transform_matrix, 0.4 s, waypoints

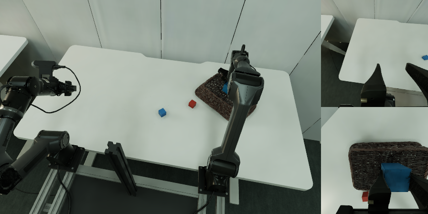R 461 -377 102, 14 -10 -98, -63 -78 -1, 50. L 187 328 285, 63 7 -78, 11 -99 0, 69. Camera -279 -140 915, 57 10 -82, 16 -99 -1
right matrix: 0.765 -0.630 0.138 0.461 -0.621 -0.777 -0.104 -0.377 0.172 -0.006 -0.985 0.102; gripper: 0.050
left matrix: 0.773 0.109 0.625 0.187 0.082 -0.994 0.072 0.328 0.629 -0.005 -0.777 0.285; gripper: 0.069

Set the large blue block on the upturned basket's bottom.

right matrix: 0.768 -0.625 0.142 0.461 -0.616 -0.781 -0.103 -0.376 0.175 -0.008 -0.984 0.102; gripper: 0.014
left matrix: 0.773 0.109 0.625 0.187 0.081 -0.994 0.073 0.329 0.629 -0.006 -0.777 0.285; gripper: 0.070
